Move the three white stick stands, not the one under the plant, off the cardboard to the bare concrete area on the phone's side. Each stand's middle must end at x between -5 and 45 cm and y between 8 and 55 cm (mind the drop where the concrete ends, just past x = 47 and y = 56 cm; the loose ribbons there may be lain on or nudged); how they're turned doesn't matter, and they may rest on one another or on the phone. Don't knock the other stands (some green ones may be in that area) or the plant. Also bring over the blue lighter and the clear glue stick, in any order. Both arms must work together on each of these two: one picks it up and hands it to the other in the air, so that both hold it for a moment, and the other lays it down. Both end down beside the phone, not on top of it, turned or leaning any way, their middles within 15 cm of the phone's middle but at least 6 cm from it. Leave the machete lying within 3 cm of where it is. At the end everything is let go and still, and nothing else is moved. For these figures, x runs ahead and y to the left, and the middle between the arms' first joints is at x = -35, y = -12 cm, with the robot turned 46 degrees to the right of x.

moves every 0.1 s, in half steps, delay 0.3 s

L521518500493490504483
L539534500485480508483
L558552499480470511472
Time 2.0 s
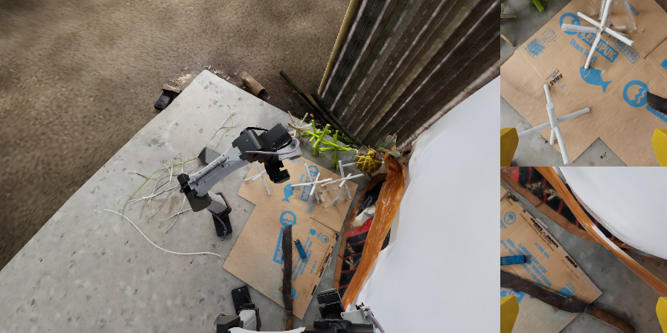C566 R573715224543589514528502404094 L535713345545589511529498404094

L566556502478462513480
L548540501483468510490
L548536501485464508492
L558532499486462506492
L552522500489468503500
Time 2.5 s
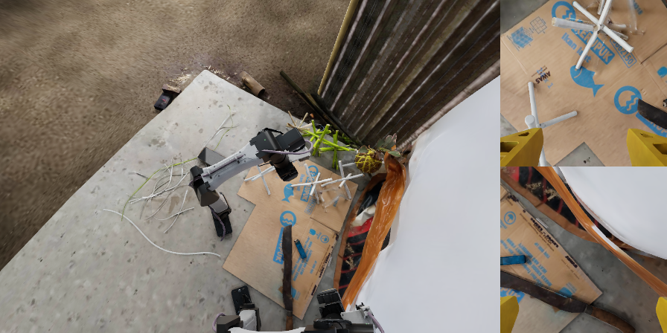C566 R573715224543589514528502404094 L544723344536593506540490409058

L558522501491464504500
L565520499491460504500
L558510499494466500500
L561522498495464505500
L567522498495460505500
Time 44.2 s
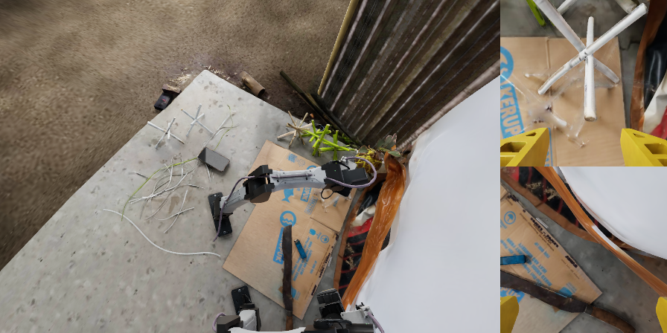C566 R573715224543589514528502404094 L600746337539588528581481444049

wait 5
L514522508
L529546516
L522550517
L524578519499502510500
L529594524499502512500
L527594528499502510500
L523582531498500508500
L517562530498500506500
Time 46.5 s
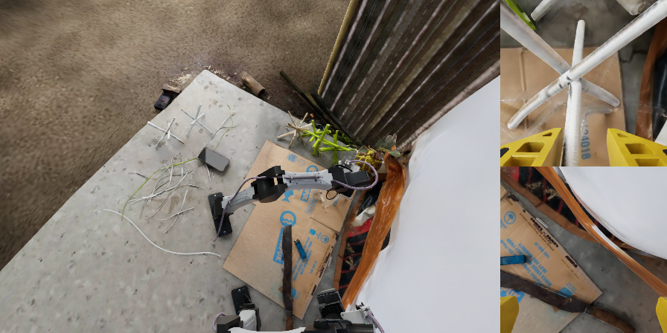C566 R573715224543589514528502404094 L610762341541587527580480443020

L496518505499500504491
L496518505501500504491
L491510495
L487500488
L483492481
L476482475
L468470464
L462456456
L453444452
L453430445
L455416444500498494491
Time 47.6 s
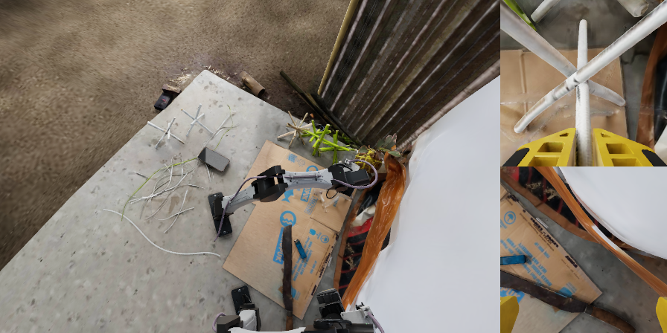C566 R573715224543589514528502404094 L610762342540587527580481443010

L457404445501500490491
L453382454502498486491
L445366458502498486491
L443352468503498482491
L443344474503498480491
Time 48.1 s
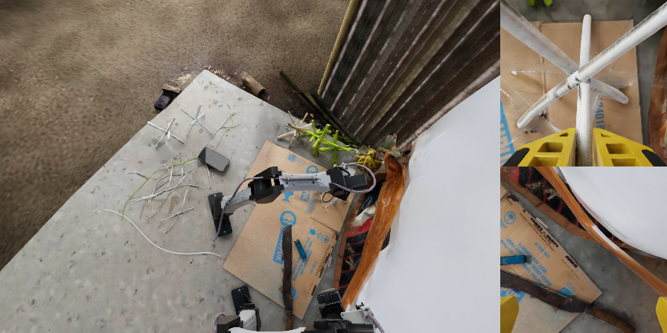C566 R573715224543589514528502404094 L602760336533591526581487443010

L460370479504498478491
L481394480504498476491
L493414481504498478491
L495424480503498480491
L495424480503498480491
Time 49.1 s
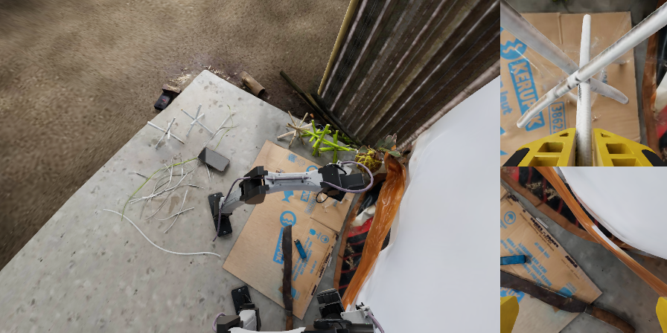C566 R573715224543589514528502404094 L592743331534590526581486443010

L502504501
L502510501
L502510501
L502510501
L502510501
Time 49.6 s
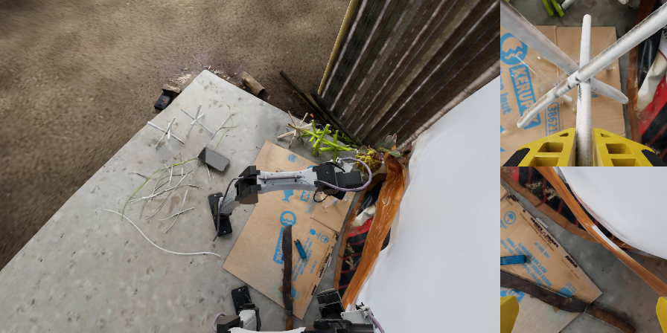C566 R573715224543589514528502404094 L591735331540587528581481444010

L502510501
L500510500
L500510500
L500510500
L500510500
L501510498
L485488510499496502491
L470464525499492502491
L465452528500490500491
L467424538501486490491
L461410545501484488491
L454398547502482486491
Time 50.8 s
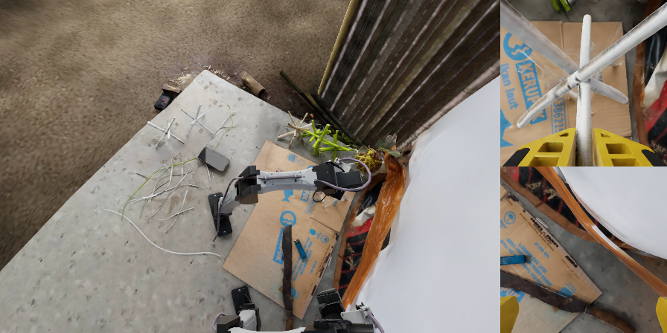C566 R573715224543589514528502404094 L588735332536589528582484445010

L448392552503480482491
L442396552505478483491
L437406555504478487491
L432424558505476489491
L425442562505474491491
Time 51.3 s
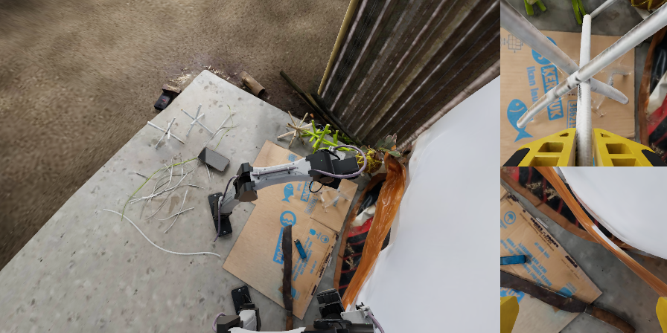C566 R573715224543589514528502404094 L581725339534589530586483452010

L418454563504474495491
L410470562502472499491
L413484561502470501491
L415492560502470501491
L418492563502470499491
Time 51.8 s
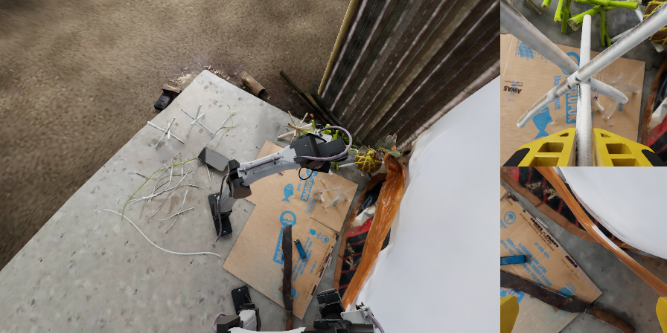C566 R573715224543589514528502404094 L569715350533588535591480465010

L421490567502468499491
L423488568505468497491
L428490572505466497491
L432492573504466499491
L436492576504466499491
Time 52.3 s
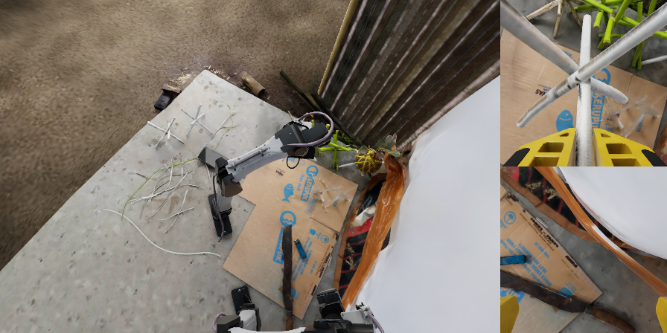C566 R573715224543589514528502404094 L555715363524588540597481483010

R498510508503506505493 L443494578504466499491
R495522517504514507493 L450494582504468499491
R494530521508520510500 L460496584504468499491
R491542526508526515490 L467498590505468497491
R490542528508530517490 L469502591504468499491
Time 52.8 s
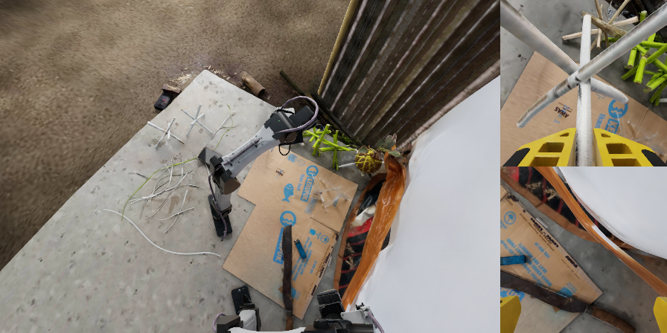C566 R573715224543589514527503404089 L544715378516588545598481503010

R488544530508534517495 L469498591505470497491
R490548530510538517490 L471498591507470496491
R490552530509540519490 L469498591509472496491
R491546526508538517495 L474498580509476496491
R491552531509540519490 L472500579511476497491
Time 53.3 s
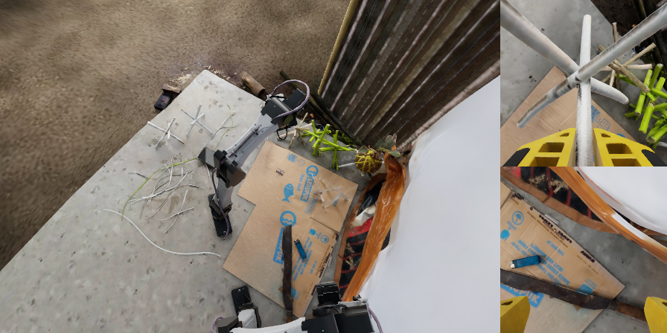C566 R571722231536592515515510402075 L538716395508587549595479522010

R490564537510546524490 L472500579512476495491
R488572542510550525486 L468502585514474494491
R488574544510552525490 L465504588514474494491
R488572542508556525485 L464512584514474495491
R489572540506556524490 L465518582511476497491
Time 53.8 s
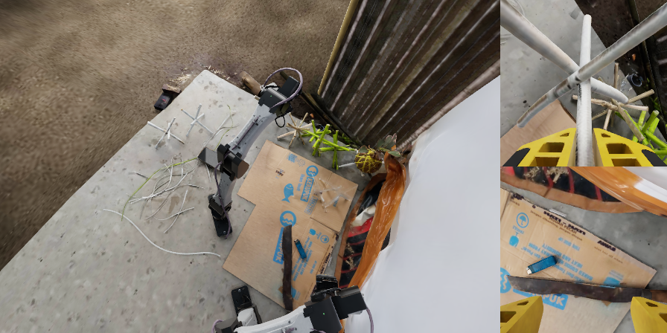C566 R569731239528595515492518402057 L534716411505584554590473534010

R489572540504558524495 L466536571504478499491
R489574540502558521500 L464554563497480503491
R489572539499558520500 L466566555495482505491
R487572538497558520500 L469572552492482506491
R490572537495560519500 L468578547490482508491
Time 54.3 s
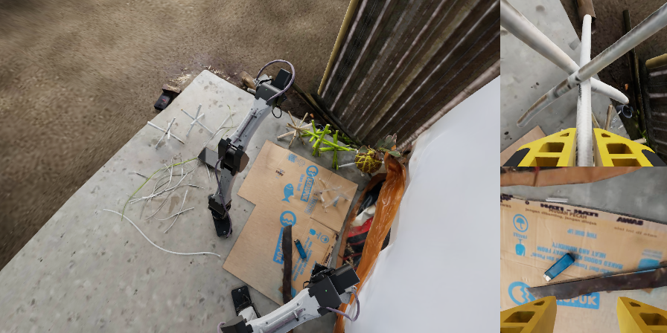C566 R568744249518597514462520410040 L529720427500580560583466544010

R490574535493560519500 L466586549488482507491
R491574533491560518500 L467580551490482506491
R491572533489560516500 L465572551493484504491
R490568530489556516500 L470562548495484505491
R491560525490550512500 L473550544497486503491
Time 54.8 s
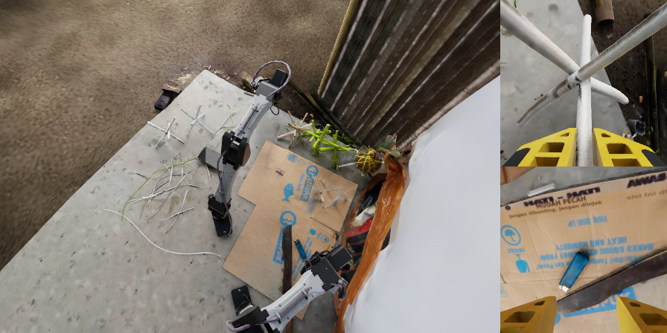C566 R566756259510599510433514427040 L525735436493583555580472553010

R495550519491544510500 L475538537497486503491
R497532512492530506500 L479522525499490502491
R498526508493524504500 L480518521499490502491
R501520511496518501500 L480516521499490502491
R503518511496516501500 L482520522499490504491
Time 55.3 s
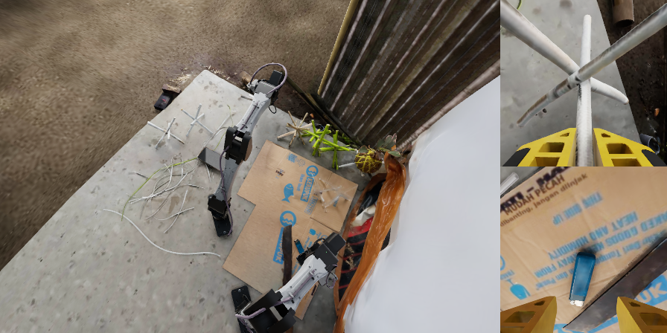C566 R565768266502600504414504449040 L521747443488586550577476560010

R501518511496514501500 L480526519497492503491
R501516511496512501500 L479522517499492504491
R503514511496512501500 L479518517499492504491
R503514511496512501500 L481516517499492504491
R505512512498510499500 L481518517499492504491
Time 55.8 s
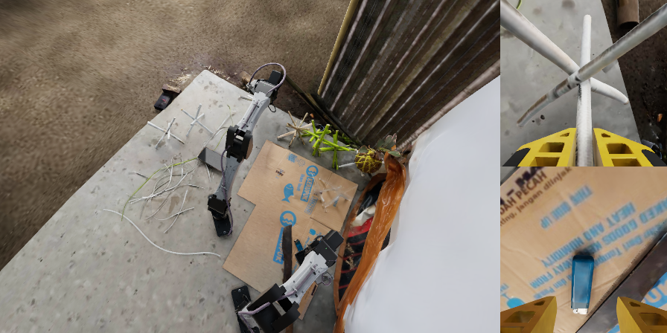C566 R564771267499600502410500457040 L521750446486586549575477562010

R507504512499508498500 L482514514499492504491
R508502510 L481508509501494502491
R506500510 L483504508501494502491
R506500508 L482504505501494504491
R508500508 L481500501499494504491
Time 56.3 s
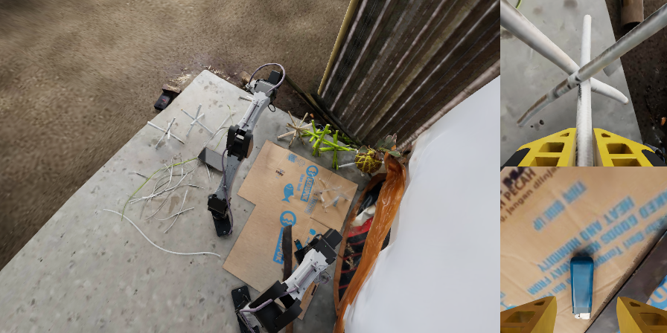C566 R564773268498600501407498463040 L520753448485587547574478563010

R508500508 L481500501499494504491
R507500506 L484500504
R505498504 L490498506
R504498501 L497498503
hold
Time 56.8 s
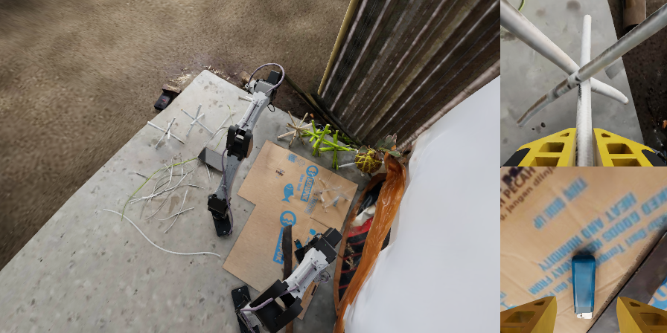C566 R564773269498600501407498464040 L519754448484587547574479564010

L502504501
L502510499
L502508499
L501506498
L502504499
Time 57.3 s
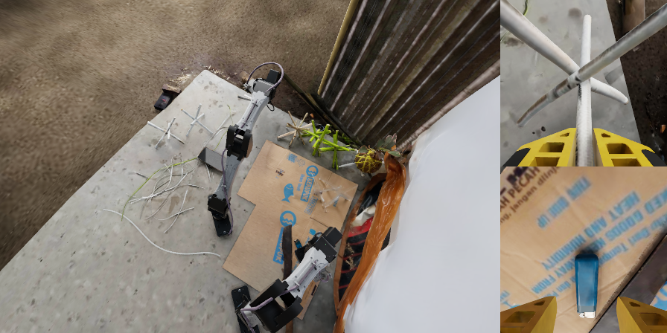C566 R564773269499600500407499464040 L518752449483586548573478565010

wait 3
R504496495500492500500
R506490487500484500500
R509484482500478500500
R512480478502474501500
R510482480502480501500
R508486486502488499500
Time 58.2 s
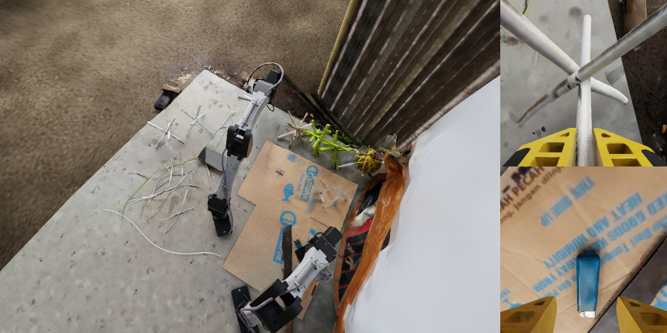C566 R565773269499600501408499461040 L518753449483586548573479565010

R503488490502492499500
R503488490
R503488490
R503488490
R502488492
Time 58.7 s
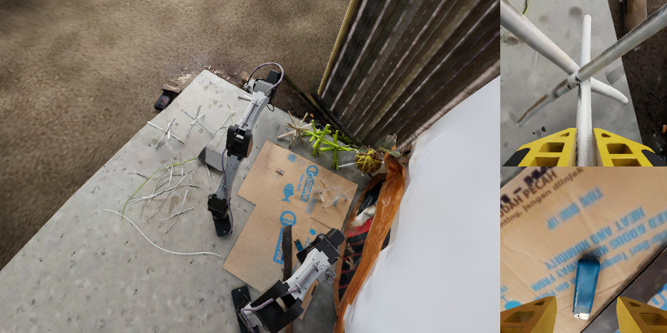C566 R566772268499600500412499453040 L518753449483586547573479565010

R501488496
R499490498
R498496499
hold
hold
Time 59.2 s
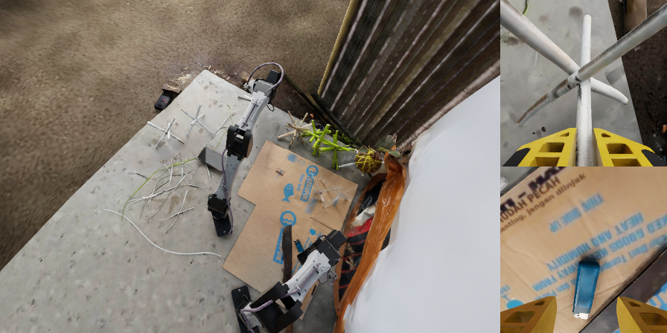C566 R566771267499600501412500452040 L518753449483586547573479565010

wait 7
R495514505499508502500 L498528499496500501491
R491526510499516502500 L498554499493500502491
R490526508498514501500 L501548498493500502491
R485538510497518503500 L501534498
R481548516497520503500 L501522502
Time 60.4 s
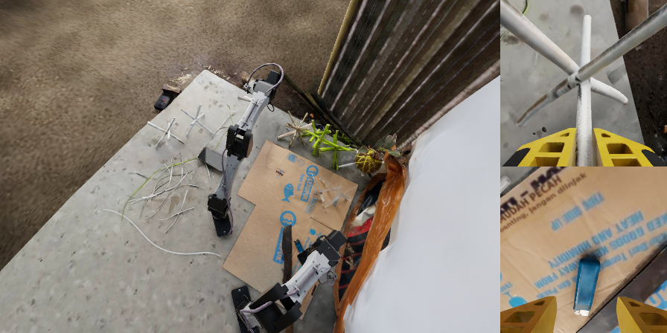C566 R566770267500600502412501453040 L518756449482587546573480565010

R480542513495516505500 L500514500
R480536505494512507500
R484546500494506507500
R486558498494504507500
R484562498492502508500
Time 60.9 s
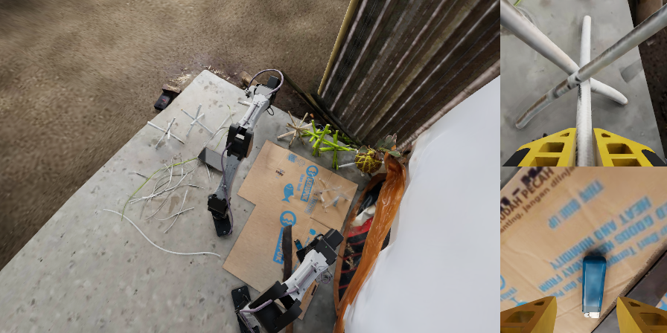C566 R566773269502600503407503462040 L517763449481588544573483566010

R484554498492500508500
R484548498494500507500
R484544498494500507500
R484546498494500507500
R484546498494500507500
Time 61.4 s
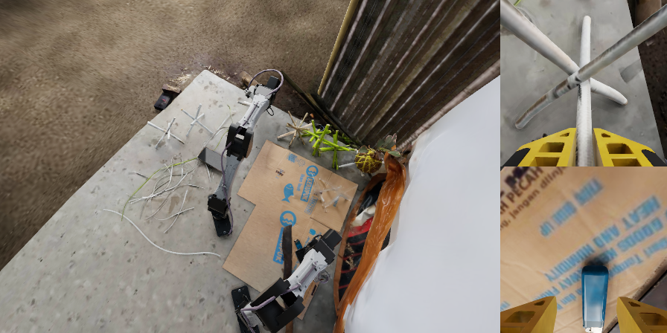C566 R566778269502600503407503464040 L517763449481587545573482566010

R484548498492500508500
R482548497492500508500
R484542498494500507500
R483534495494500507500
R484530498494500507500
